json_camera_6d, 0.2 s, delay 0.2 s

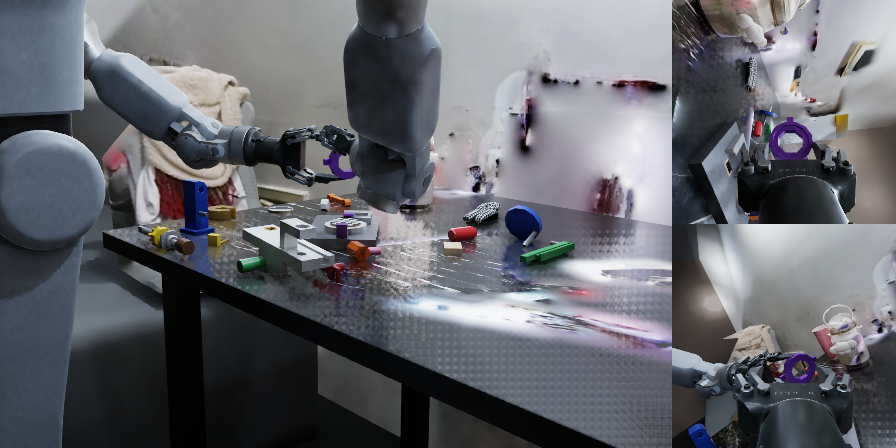R 22 -134 1265, -18 -20 96, 89 38 24, 81. L 13 -115 1348, 93 15 -33, 3 -94 -35, 66. Camera 304, 0 -98 -22
{"right": {"position": [0.022, -0.134, 1.265], "rotation": [0.415, -0.903, -0.108, 0.893, 0.381, 0.239], "gripper": 0.081}, "left": {"position": [0.013, -0.115, 1.348], "rotation": [0.363, -0.315, 0.877, 0.030, -0.937, -0.349], "gripper": 0.066}}

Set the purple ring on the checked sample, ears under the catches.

{"right": {"position": [0.025, -0.121, 1.273], "rotation": [0.523, -0.840, -0.146, 0.827, 0.459, 0.324], "gripper": 0.082}, "left": {"position": [0.010, -0.123, 1.334], "rotation": [0.390, -0.192, 0.900, 0.000, -0.978, -0.209], "gripper": 0.025}}
